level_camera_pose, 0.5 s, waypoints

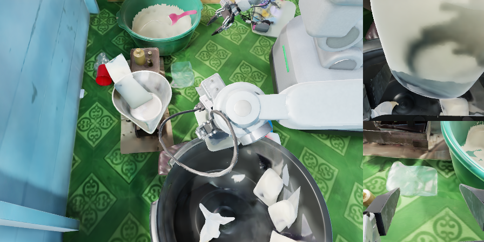R 148 788 933, -74 64 -20, -27 0 96, 72. L 103 622 319, -1 93 36, 86 -18 49, 84. Camera 1015, 1 88 47, 100 -1 0
R537697483426564480473500596072 L526655330499593536586482549084

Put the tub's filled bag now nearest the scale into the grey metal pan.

L508655341494593537581483556044
